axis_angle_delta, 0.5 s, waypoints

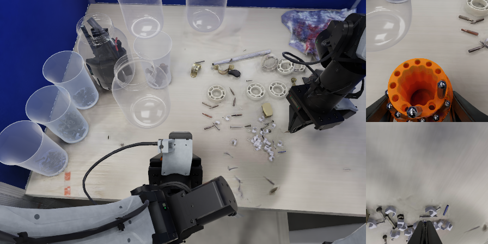R 299 -228 51, -18 16 -97, -93 -35 11, 3. L 225 39 42, 82 7 -57, 6 -100 -3, 53. Camera 51 4 564, 44 4 -90, 5 -100 -2

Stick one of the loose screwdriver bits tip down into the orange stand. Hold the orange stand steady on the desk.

right position: 1.5 0.3 3.2; rotation: 0.12 -0.99 0.00 5.3; gripper: 0.0
left position: 0.0 0.0 0.0; gripper: 4.2
